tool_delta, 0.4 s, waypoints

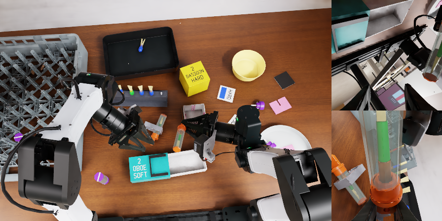R 50 790 258, -95 19 26, -3 -86 52, 20. L -66 757 191, 71 57 -42, 71 -58 41, 34. Camera 915, -1 93 36, 100 1 0

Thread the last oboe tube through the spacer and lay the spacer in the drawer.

R455517458489482504496 L517485507525513474500
